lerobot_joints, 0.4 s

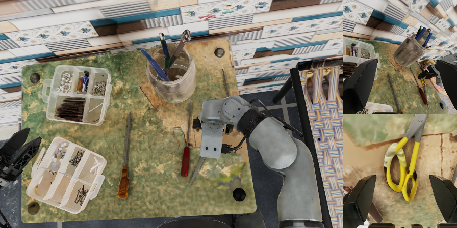R joints -94 -22 99 47 -8 -38 57, 301 -42 14, -4 1 -100, 23 97 0, 67. L joints -16 89 7 46 -80 42 -80, 279 347 232, 76 -63 -16, -43 -67 60, 72. Camera 148 -9 848, 24 9 -97, -7 -99 -11
{"right_j1.pos": -94.2, "right_j2.pos": -22.1, "right_j3.pos": 98.8, "right_j4.pos": 47.1, "right_j5.pos": -7.5, "right_j6.pos": -38.0, "right_j7.pos": 57.0, "right_grip.pos": 82, "left_j1.pos": -16.0, "left_j2.pos": 89.4, "left_j3.pos": 7.0, "left_j4.pos": 46.2, "left_j5.pos": -80.0, "left_j6.pos": 41.8, "left_j7.pos": -79.8, "left_grip.pos": 88}

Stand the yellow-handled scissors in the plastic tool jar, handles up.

{"right_j1.pos": -93.6, "right_j2.pos": -20.9, "right_j3.pos": 99.2, "right_j4.pos": 49.1, "right_j5.pos": -8.2, "right_j6.pos": -38.9, "right_j7.pos": 56.2, "right_grip.pos": 78, "left_j1.pos": -16.0, "left_j2.pos": 89.4, "left_j3.pos": 7.0, "left_j4.pos": 46.2, "left_j5.pos": -80.0, "left_j6.pos": 41.8, "left_j7.pos": -79.8, "left_grip.pos": 88}
